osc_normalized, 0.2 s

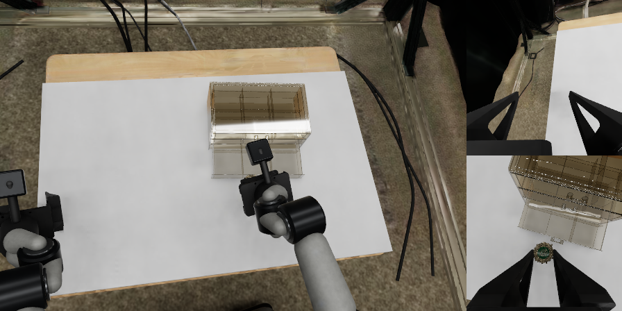R 521 -159 86, 52 1 -86, 4 -100 0, 34. L 589 293 127, 74 15 -66, -1 -97 -23, 89. Base. Camera 336 53 873, 30 -22 -93, -29 -95 13

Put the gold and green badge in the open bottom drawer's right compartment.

[0.020, -0.297, -0.016, -0.003, 0.039, -0.194, 0.49, 0.000, 0.000, 0.000, 0.000, 0.000, 0.000, -0.98, 0.000, 0.000, 0.000]
